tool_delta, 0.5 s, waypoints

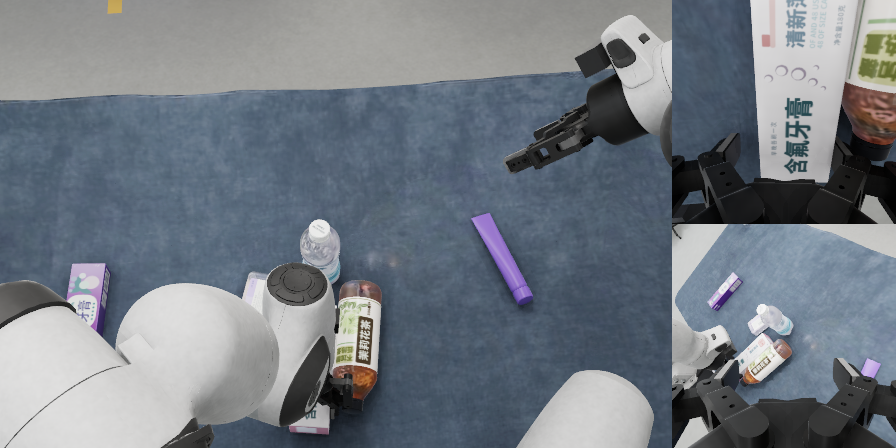R 234 828 534, -65 76 6, 57 43 70, 85. L -47 1160 303, -1 98 -18, 100 0 -8, 76. Camera 1195, 0 89 46, 100 0 0

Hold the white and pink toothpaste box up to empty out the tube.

R500500500 L504471499504500519501
